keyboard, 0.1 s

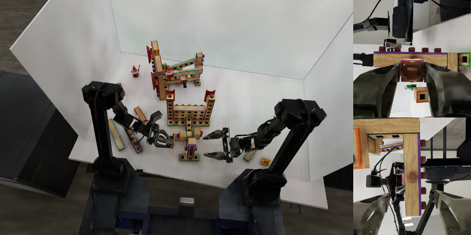R 133 840 343, -97 24 0, -1 -3 -100, 67. L -20 851 356, 88 18 -44, -20 98 0, 31. Camera 996, 1 87 50, 100 -1 0

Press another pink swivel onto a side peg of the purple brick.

R> a1 f1 L> d2 f1 s1 x31
